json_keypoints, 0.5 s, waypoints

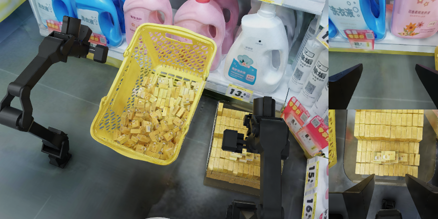R 167 -308 239, 37 8 -92, 20 -98 0, 48. L 352 357 277, 76 1 -65, 2 -100 0, 86. Camera -406 -253 1064, 58 24 -78, 38 -92 0
{"right": {"points": [121.7, -317.0, 350.2, 159.7, -274.4, 239.2, 173.4, -341.3, 239.2]}, "left": {"points": [260.4, 355.2, 354.8, 352.8, 303.7, 277.2, 351.0, 409.7, 277.1]}}

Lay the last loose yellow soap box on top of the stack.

{"done": true}
